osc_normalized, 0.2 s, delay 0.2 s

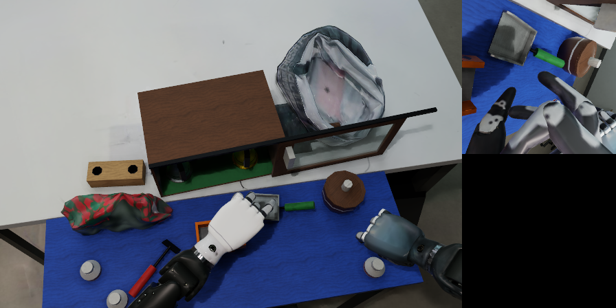R 345 -277 86, -19 29 -94, 67 74 9, 35, tips -75 86 152, -81 140 161, -83 101 130, -110 121 131, -97 103 84. L 441 -62 99, 13 -71 -69, 30 -64 71, 58, tips 66 86 156, 70 160 161, 74 111 130, 101 133 132, 88 112 84. Camera 140 38 957, 46 -5 -89, -11 -99 0

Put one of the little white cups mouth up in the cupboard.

[-0.035, -0.019, -0.086, 0.009, -0.013, 0.003, 0.03, 0.000, 0.000, 0.000, 0.000, 0.000, 0.000, 0.000, 0.000, 0.000, 0.000, 0.000, 0.000, 0.000, 0.000, 0.000, 0.000, 0.000, 0.000, 0.000, 0.000, 0.000, -0.48, 0.000, 0.000, 0.000, 0.000, 0.000, 0.000, 0.000, 0.000, 0.000, 0.000, 0.000, 0.000, 0.000, 0.000, 0.000]
